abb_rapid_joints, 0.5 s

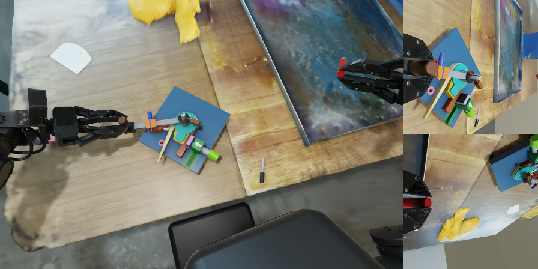R joints -2 -141 50 -108 -15 -54 -28, 384 -377 249, 68 55 -48, 57 0 82, 16. L joints 101 105 91 -99 57 1 -60, 439 195 140, 5 -86 -51, -100 -6 0, 22. Camera 170 38 709, 31 -8 -95, -25 -97 0
T_ROB_R: MoveAbsJ [-2.2,-141.4,49.9,-108.2,-15.2,-53.8,-27.9], vmax, fine, tool0;
T_ROB_R: g_MoveTo 15.8;
T_ROB_L: MoveAbsJ [100.7,104.6,90.6,-98.6,57.2,0.6,-59.6], vmax, fine, tool0;
T_ROB_L: g_MoveTo 22.4;

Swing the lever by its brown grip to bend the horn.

T_ROB_R: g_MoveTo 0.0;
T_ROB_L: MoveAbsJ [100.9,104.0,90.3,-99.5,57.1,0.3,-59.6], vmax, fine, tool0;
T_ROB_L: g_MoveTo 0.0;
